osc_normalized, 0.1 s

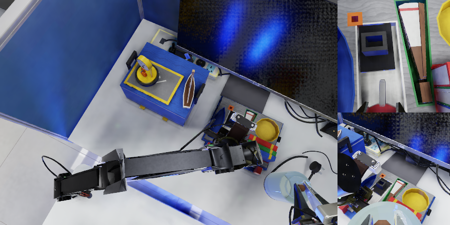R 277 -272 300, 77 51 -37, 55 -83 0, 15. L 386 -122 79, 61 -7 -79, -11 -99 1, 21. Camera 176 10 828, 25 12 -96, 42 -91 0

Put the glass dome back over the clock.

[0.000, 0.000, 0.000, 0.000, 0.000, 0.000, 1.00, 0.008, -0.014, -0.009, 0.000, -0.002, 0.010, 0.75]
